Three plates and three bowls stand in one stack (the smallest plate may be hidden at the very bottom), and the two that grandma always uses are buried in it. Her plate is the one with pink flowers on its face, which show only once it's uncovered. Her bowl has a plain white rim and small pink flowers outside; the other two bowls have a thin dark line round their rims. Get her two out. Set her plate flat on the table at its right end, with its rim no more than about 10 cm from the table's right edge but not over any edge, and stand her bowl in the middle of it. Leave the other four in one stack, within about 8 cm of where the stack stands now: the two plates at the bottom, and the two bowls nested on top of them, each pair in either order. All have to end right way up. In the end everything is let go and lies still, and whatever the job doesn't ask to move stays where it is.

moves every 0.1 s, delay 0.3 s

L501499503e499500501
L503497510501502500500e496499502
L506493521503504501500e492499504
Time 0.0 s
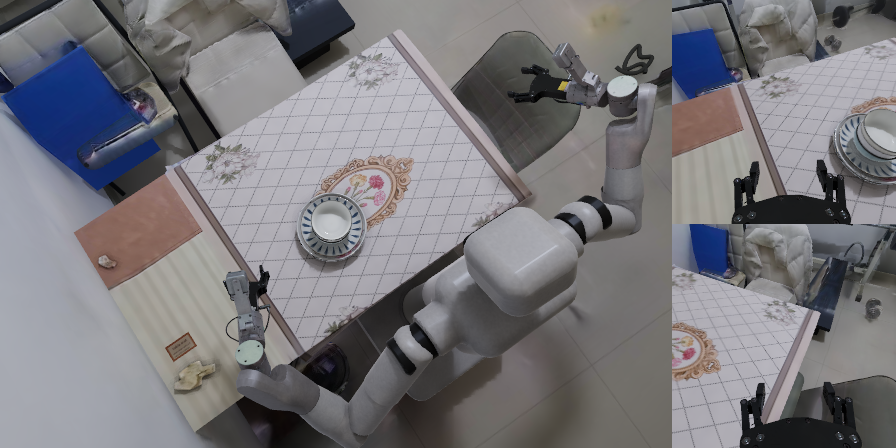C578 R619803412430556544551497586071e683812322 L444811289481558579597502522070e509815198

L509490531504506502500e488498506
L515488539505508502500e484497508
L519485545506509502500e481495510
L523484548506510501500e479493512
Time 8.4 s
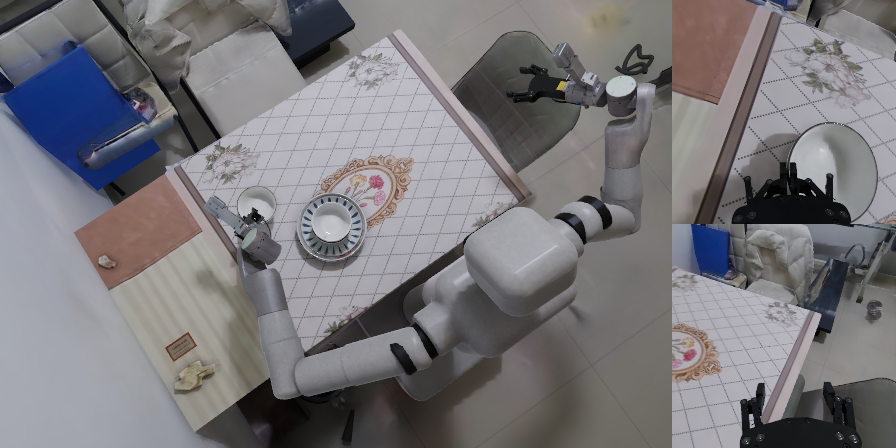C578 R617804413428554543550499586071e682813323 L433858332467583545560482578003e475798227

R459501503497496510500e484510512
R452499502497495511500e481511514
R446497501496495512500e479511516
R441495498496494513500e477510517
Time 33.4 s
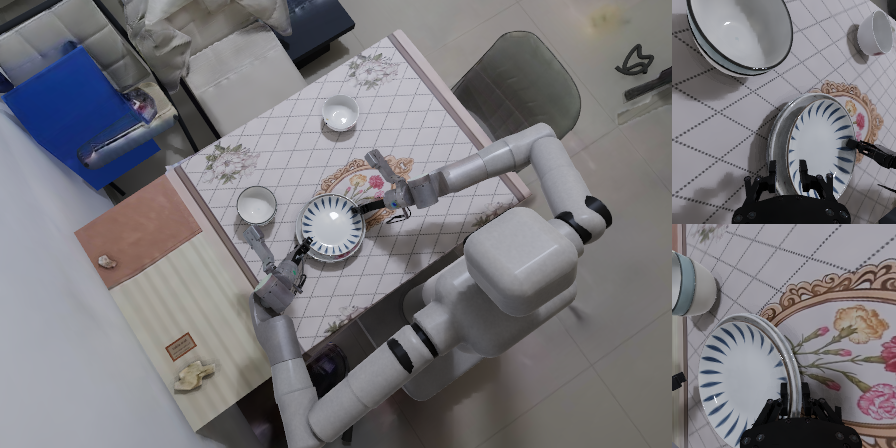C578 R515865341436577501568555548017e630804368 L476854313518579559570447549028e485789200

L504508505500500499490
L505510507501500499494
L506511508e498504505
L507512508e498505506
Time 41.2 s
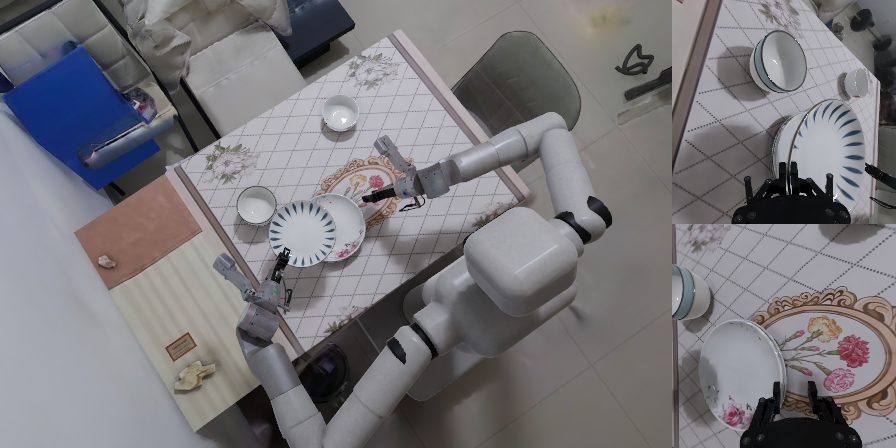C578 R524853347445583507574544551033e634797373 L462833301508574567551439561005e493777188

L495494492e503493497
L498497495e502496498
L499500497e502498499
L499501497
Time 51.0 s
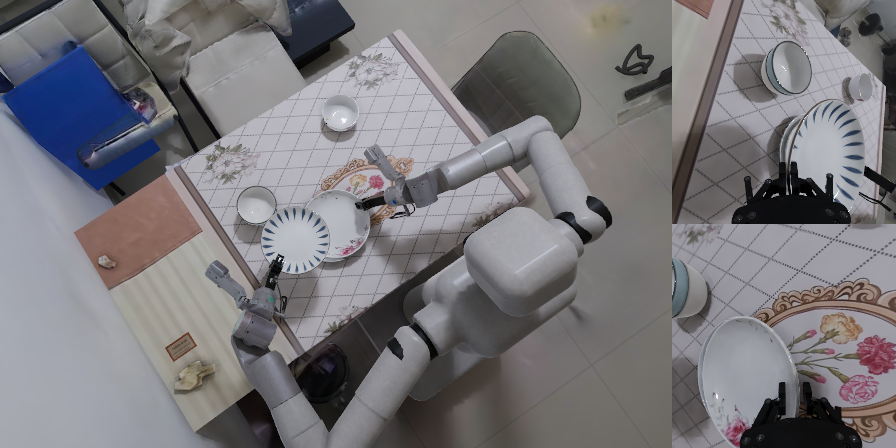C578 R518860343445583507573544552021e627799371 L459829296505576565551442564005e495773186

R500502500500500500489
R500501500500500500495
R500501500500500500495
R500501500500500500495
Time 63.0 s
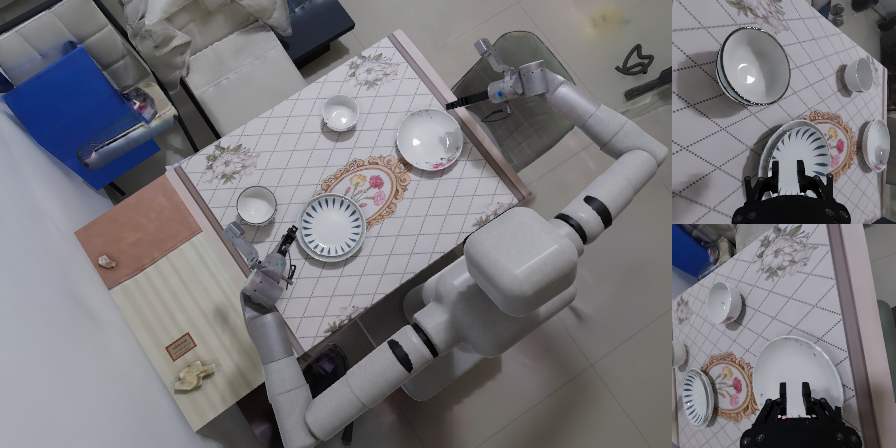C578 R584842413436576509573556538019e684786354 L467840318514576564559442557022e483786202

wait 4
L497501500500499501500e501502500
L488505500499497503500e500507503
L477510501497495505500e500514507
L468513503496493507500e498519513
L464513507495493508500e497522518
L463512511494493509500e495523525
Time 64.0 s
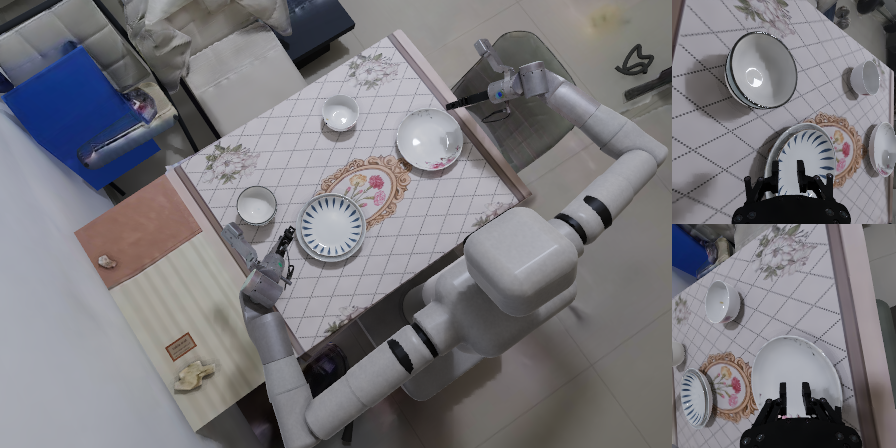C578 R584843413436577509573556538019e684786354 L462843318508579561559447561022e482789204

L463509517494493510500e493521530
L466504521494494511500e492518534
L470499524494496512500e491513536
L474494525494497511500e491508535
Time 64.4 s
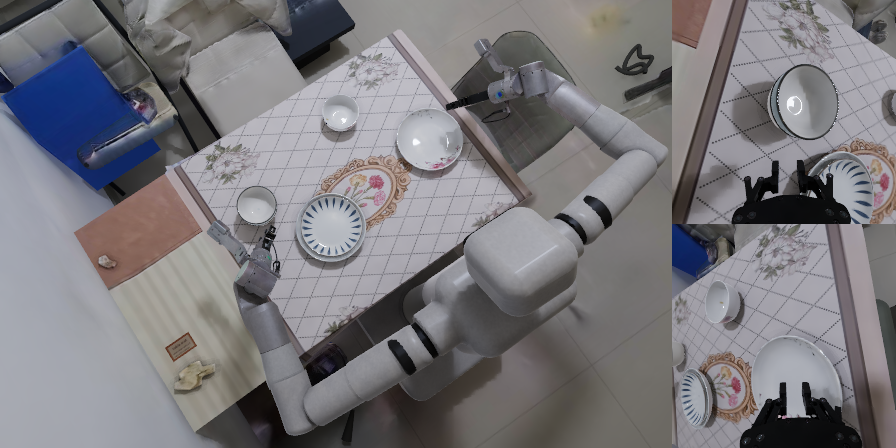C578 R584843413436577509573556538019e684786354 L446850320490585552559463572022e481796213

L479490523495497510500e491504532
L484488520497498508500e494501525
L491491513498499505500e496500516
L497495507e499500507
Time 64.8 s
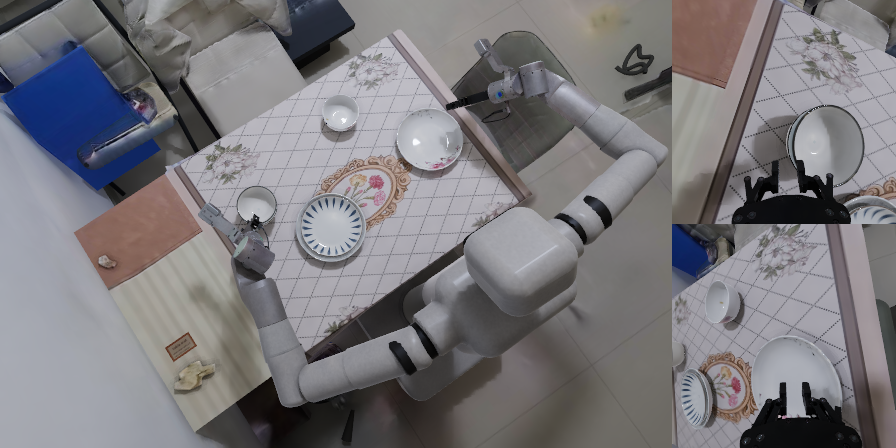C578 R584843413436577509573556538019e684786354 L434849327472586542559481578022e478801225

L500498503
hold
hold
hold
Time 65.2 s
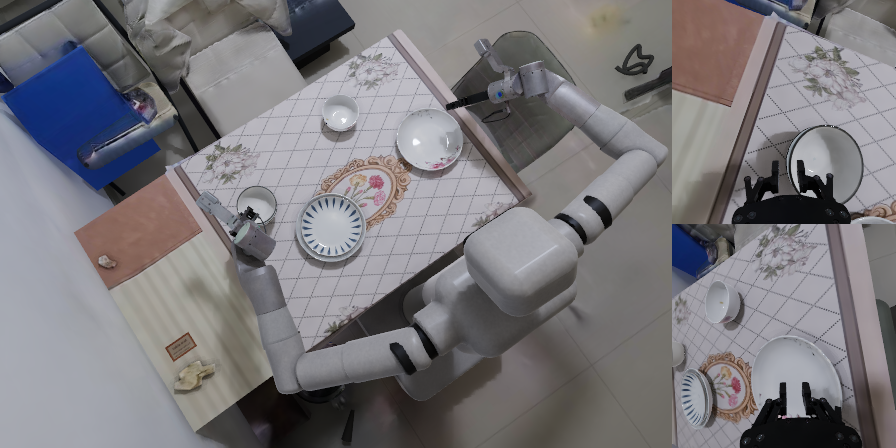C578 R584843413436577509573556538019e684786354 L432847330468586540559485579022e476801230

R500500502e499501501
R498501506501501500500e497504501
R495502512503501501500e494508502
R492503517504501502500e490513503
R489503522504501503500e487516505
R485505524505500504500e482518506
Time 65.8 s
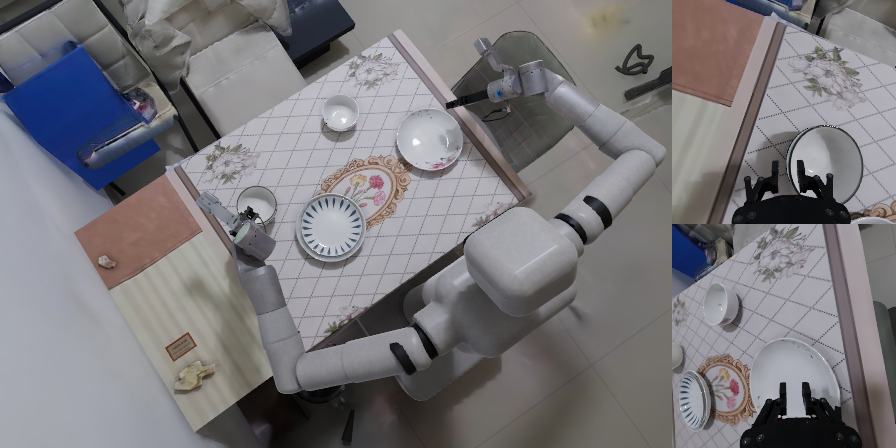C578 R584843416437577511574555539019e682788355 L432847330468586540559485579022e476801230

R481506526506500503500e478520507
R477507526506500503500e474521509
R471507525506499503500e469521510
R467509523506498502500e465520511
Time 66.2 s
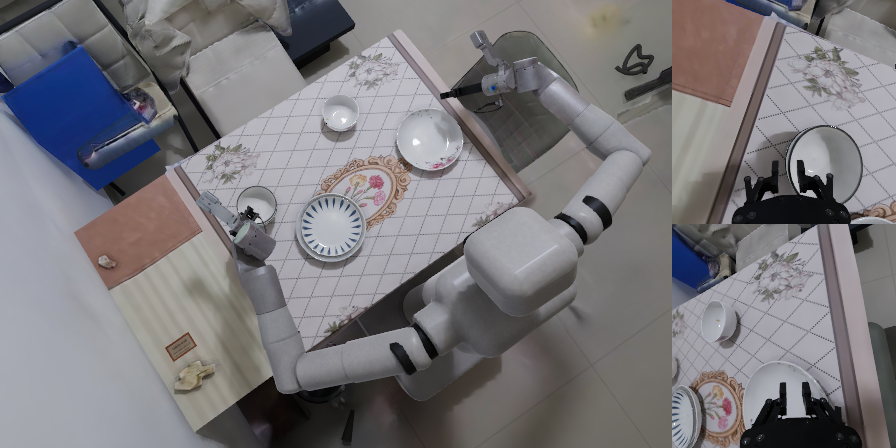C578 R580846426435574518573553543019e676794357 L432847330468586540559485579022e476801230

R461509519506496501500e460518512
R457509516505495500500e456515512
R452508512505494499500e453512512
R449506508506492498500e451508511
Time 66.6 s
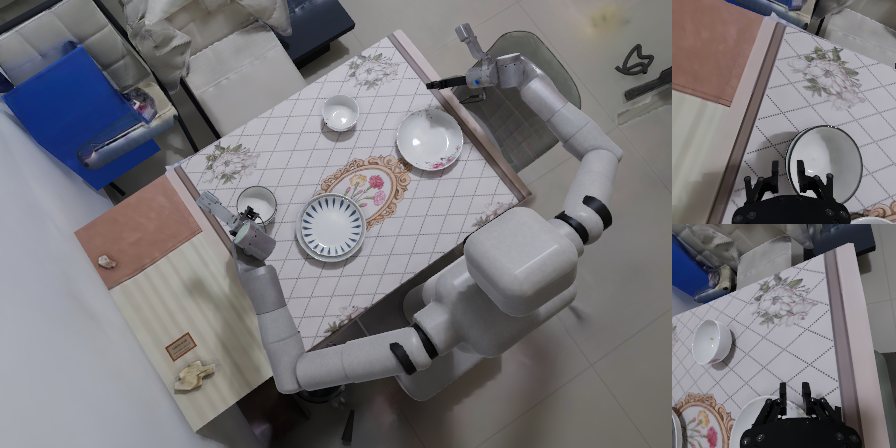C578 R568851436434571523571549551019e662802361 L432847330468586540559485579022e476801230

R446504503506491498500e450504510
R445502498505491497500e450500509
R445501494505490495500e449496508
R445498492506489494500e450492506
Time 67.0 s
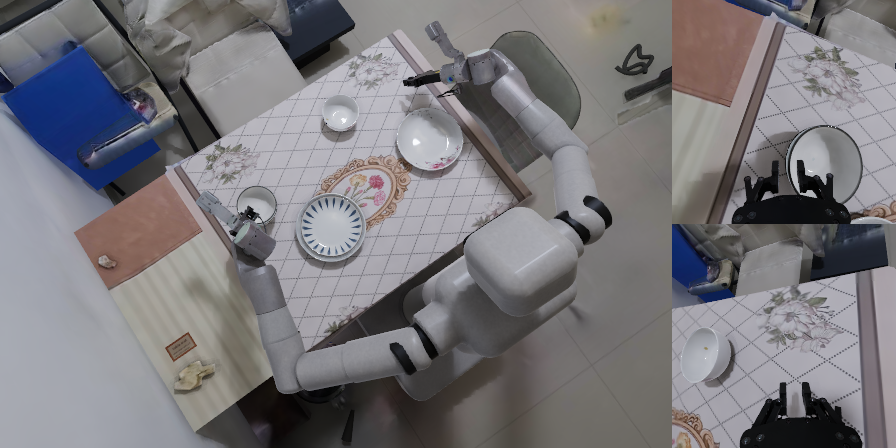C578 R550856440435573523567540562019e644806365 L432847330468586540559485579022e476801230

R448495489506489494500e452489504
R452493487506489494500e456487502
R457492487506489494500e459486500
R462491487505490493500e462485498
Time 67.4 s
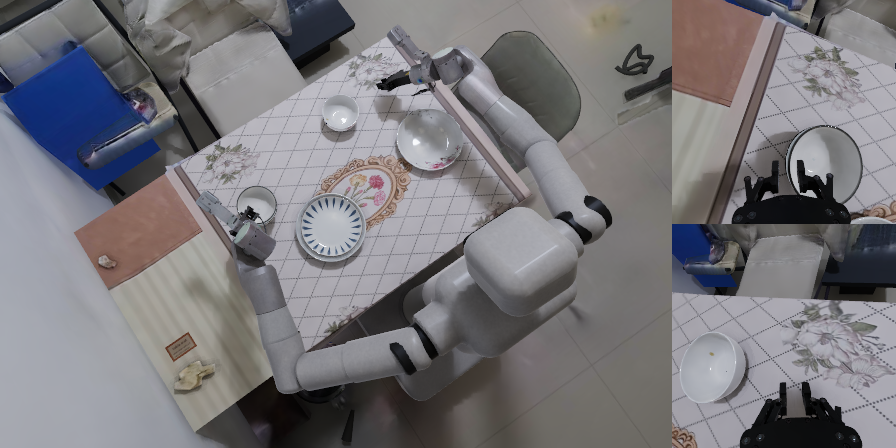C578 R530857438440577520560528575019e625804367 L432847330468586540559485579022e476801230

R468491487505492494500e467486498
R472490488504493495500e474488497
R480493491503494495500e479489497
R485493493503496497500e485492498
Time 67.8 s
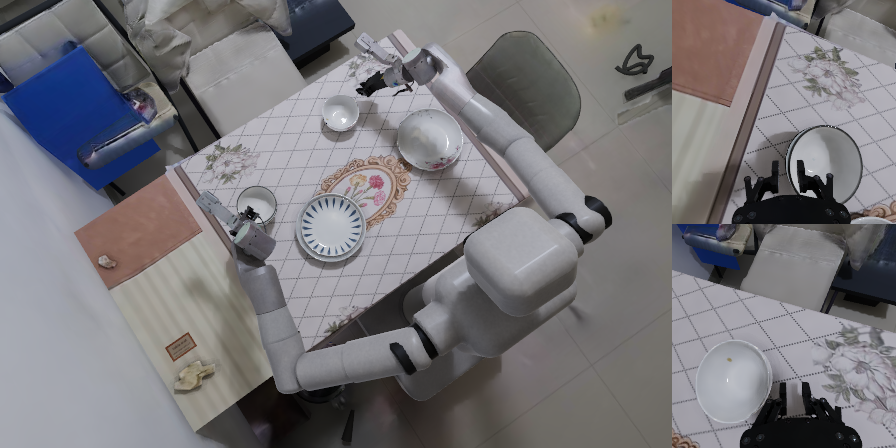C578 R516855433445581519552515584019e610799367 L432847330468586540559485579022e476801230

R491496496502498499500e493496498
R496499498e497498499
hold
hold
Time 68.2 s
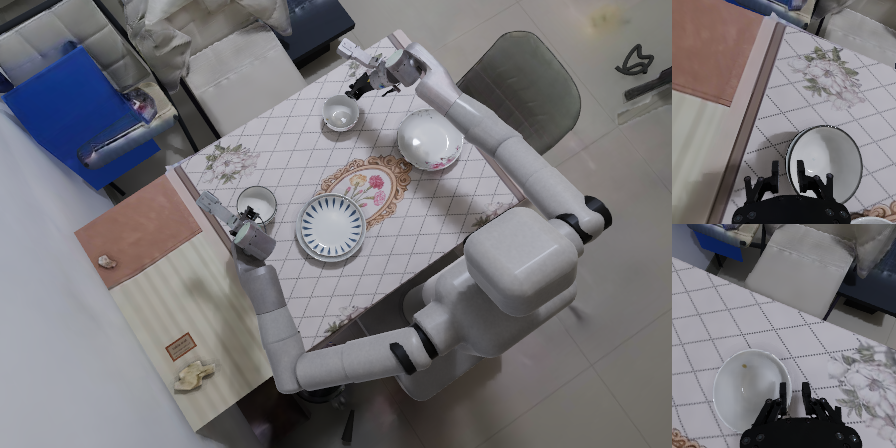C578 R510853431448583519547509588019e603795366 L432847331468586540559485579022e476801230

hold
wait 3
R500504500500500500509 L501506501500501500512
R500508499500500500509 L501512502500501500513
R500507499500500499506 L501512500499500500508
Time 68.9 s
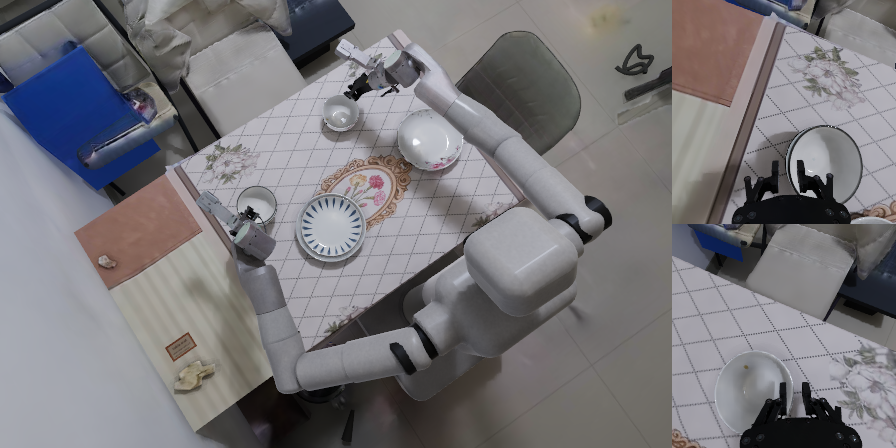C578 R510853430448583519547509588019e603795366 L432847331468586540559485579022e476801230

R500509498 L502513499
R500510499 L502514500
R500511499 L503518500
R501513498 L503518501
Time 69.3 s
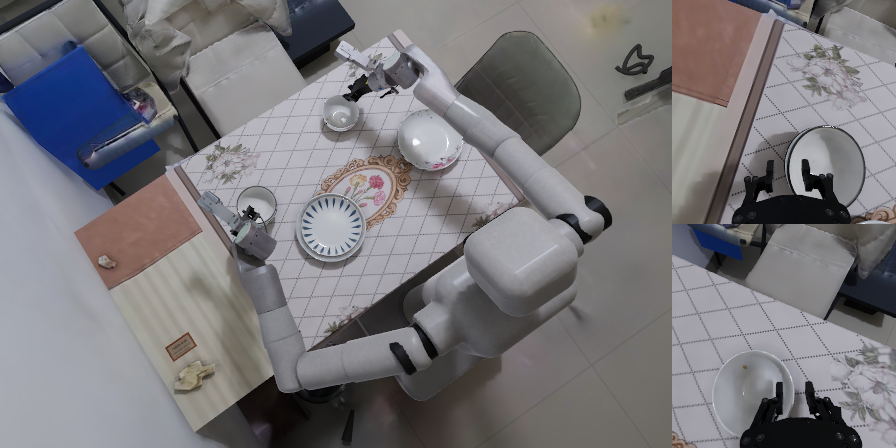C578 R509855430449584519547509588027e602795366 L432850331468585541560485579034e477802231

R501513498 L502517500
R501510499 L502512500
R501509498 L502512499499500501500
R500510498 L502515500
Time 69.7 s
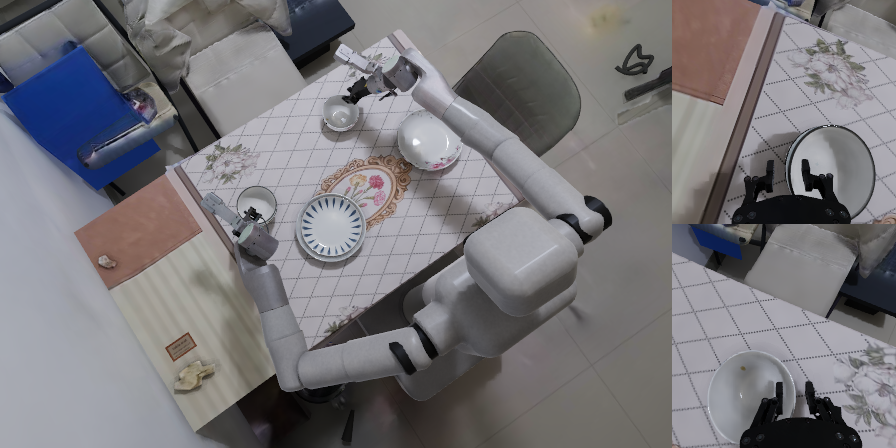C578 R509859430448583520547508588027e601796365 L432856332468585541560485579034e478804231

R501509499 L503513500
R501505499500500499472 L502506499499500499467
R501502499500500500472 L501502499499500500467
R501501499500500500484e504499503 L500501499499500500479
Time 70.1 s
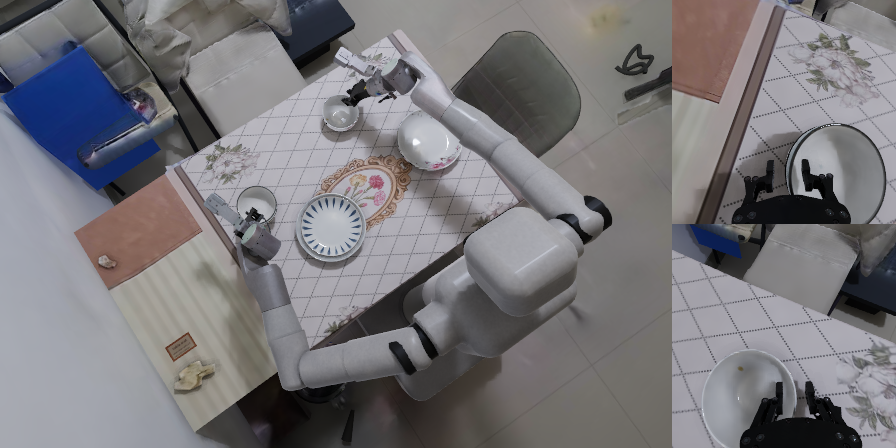C578 R509862430449584520547508588027e601796365 L433861332467585540560486579034e478805231

L500501500500500500493
R502501501 L500501500500500500493
R502501501 L500501499500501500493
R502494501 L500494499
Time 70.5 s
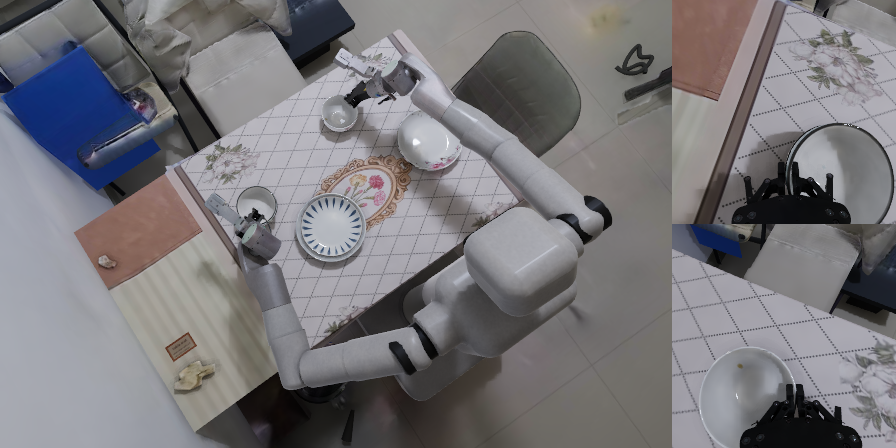C578 R509862429448583519547509588004e601796365 L433861332467586540559486579008e479805232

R502487501 L500487499
R499473501 L499471500
R498461501 L497458502502500500493
R497464502 L496463502
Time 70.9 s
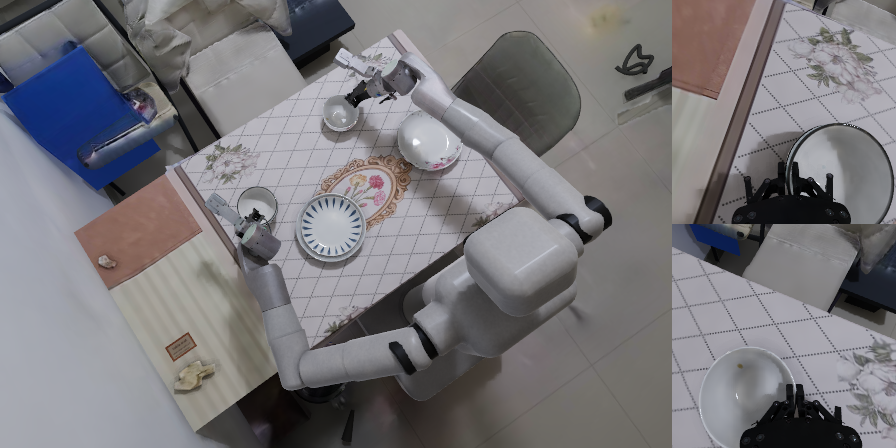C578 R510861429450584520547508588004e602796366 L434860332469586539560486579008e478804231

R498474502 L496473501
R500488501 L498487501
R499494501 L498493501e497493498
R499497501 L498496500e497494498
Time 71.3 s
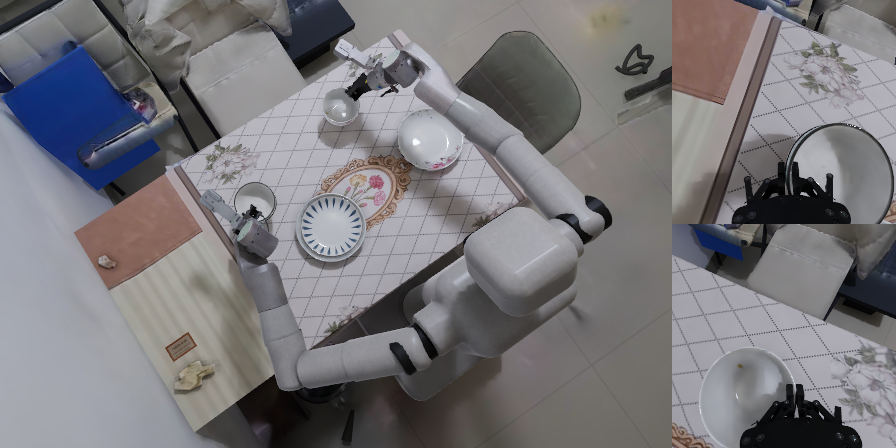C578 R509849429449584519547508588004e604794367 L434848332469586540560485579008e477802231

R499497500 L498496500
R499498500 L499497501
R499498500 L499498500
R499498500 L499498500
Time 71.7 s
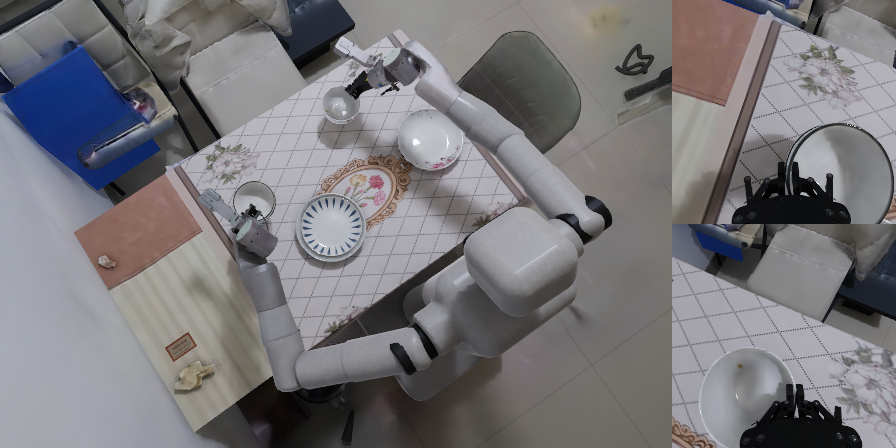C578 R509848430449584520547508588004e604794368 L433847332469586540560485579008e476800231

R499498500 L499498500
L499498500
L499498500
L499498500
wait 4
R502500502e503501501
R509501506500501502497e511505503
R519503513501504504497e523510504
R531506518501506505497e535515505
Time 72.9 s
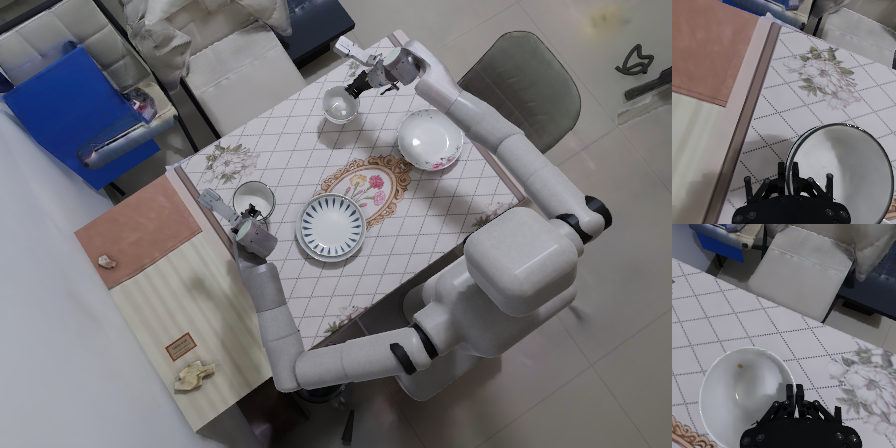C578 R509848429449584519547509588004e606794368 L433846332469586541560485579008e476800231

R541508520502507505497e544517504
R550507520503508505497e553517502
R558507516503508504497e560516499
R564506510503509503497e566512495
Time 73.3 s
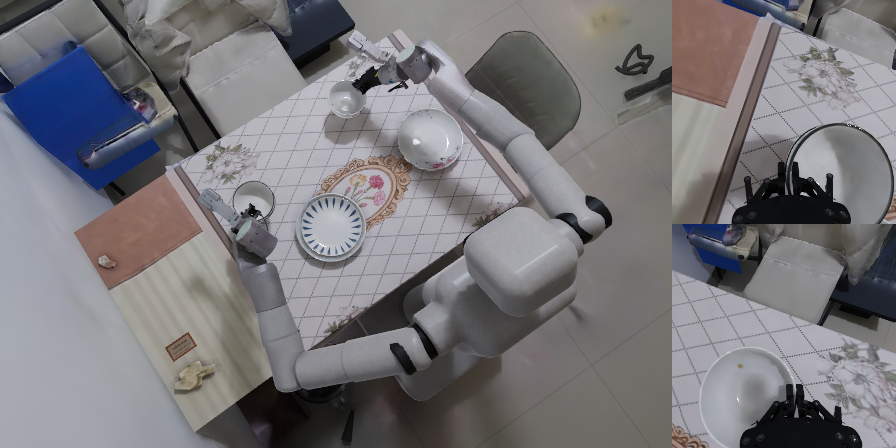C578 R518847436443579524552511585004e617798369 L433846332469586541560485579008e476800231

R566505501502508502497e569506492
R567505491502507500497e570499488
R566505483501506499497e569492485
R562505472500504497497e565484483
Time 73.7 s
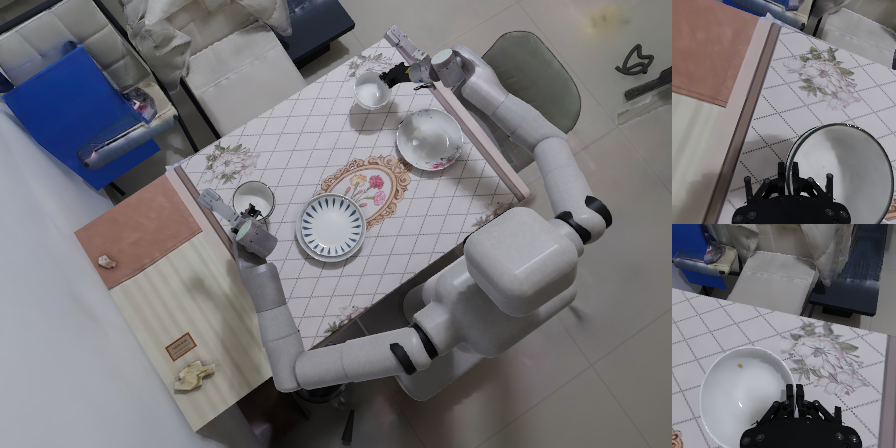C578 R541848439441574534561513578004e641802368 L433846332469586541560485579008e476800231

R557506465499504494497e558478483
R550507459497502493497e550474484
R544508457496501493497e542472485
R538508459497501492497e534472487
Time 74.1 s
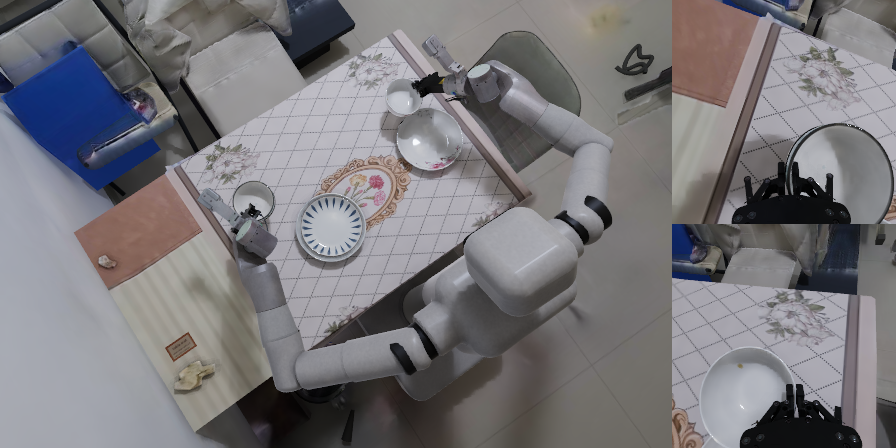C578 R564848429446575538568512573004e666797362 L433846332469586541560485579008e476800231

R531508462497500492497e525475489
R523506469497499494497e518480492
R515504481498499496497e511488495
R507503493e504495498
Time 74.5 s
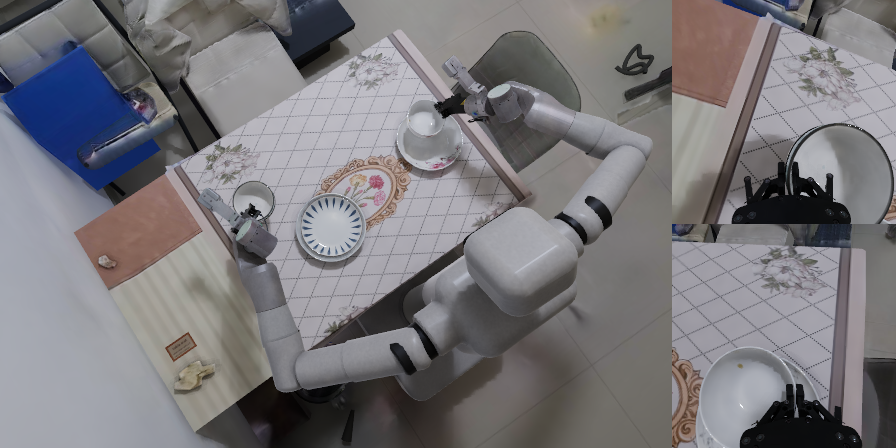C578 R579850413453581535570510571004e680788357 L433846332469586541560485579008e476800231

R503502498
R501502499
hold
hold
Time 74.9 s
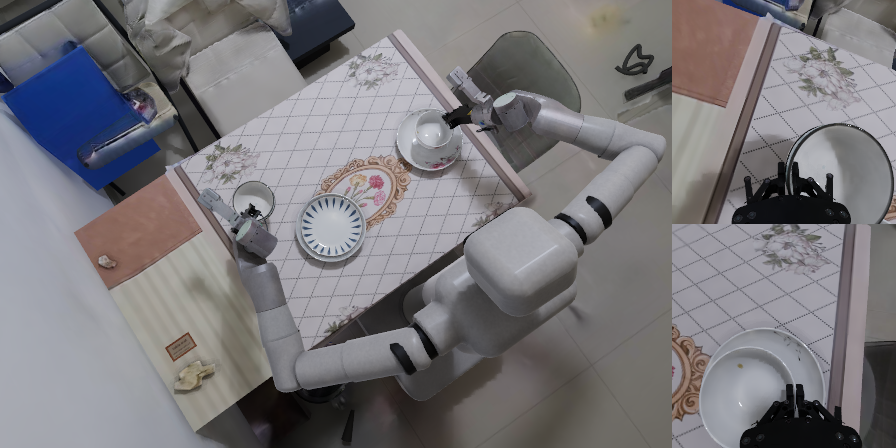C578 R582851408456583533569509571004e683784356 L433846332469586541560485579008e476800231

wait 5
L505498502500502501493e499498498
L520494506500509503493e498492493
L540492509500518505493e496485487
L560495505499524505493e495479482
L574501496497527503493e496475479
L581508485495528501493e497474479
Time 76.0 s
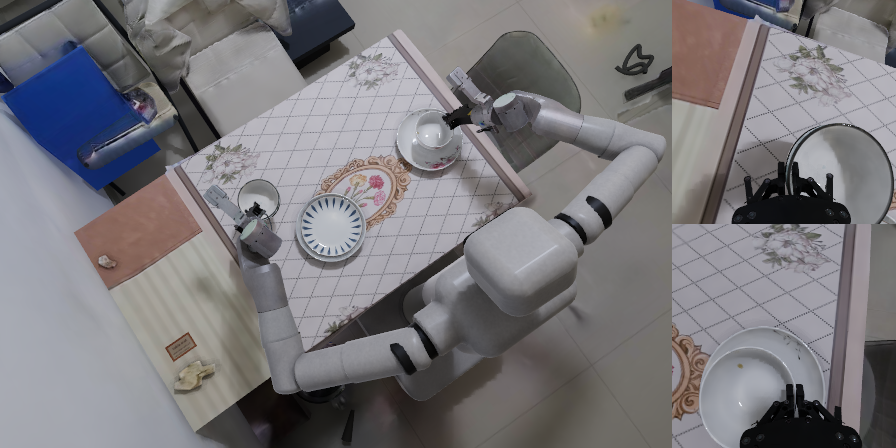C578 R582851408456583533569509571004e683784356 L441844335471584546570486570008e475796228

L578511477494525499493e499476480
L565512475494520498493e500481484
L540508481496512498493e501488490
L515504491498505499493e501495495
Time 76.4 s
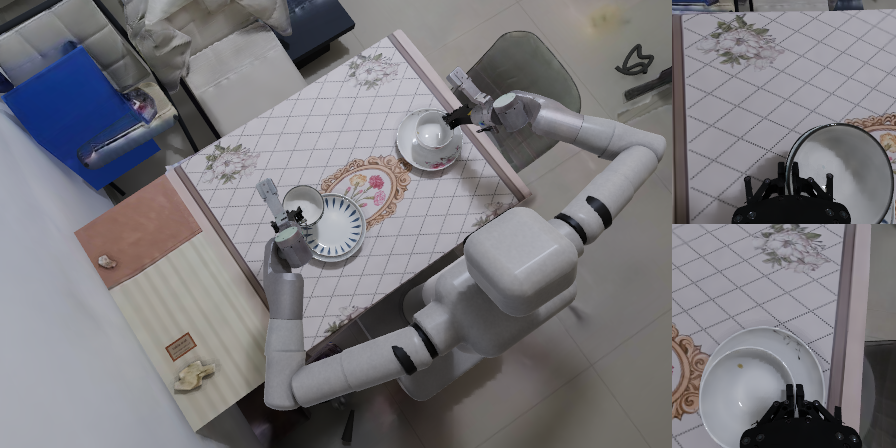C578 R582851408456583533569509571004e683784356 L473845330488586550592490539008e474788221

L503502497
L501502498
L501502499
L501502499
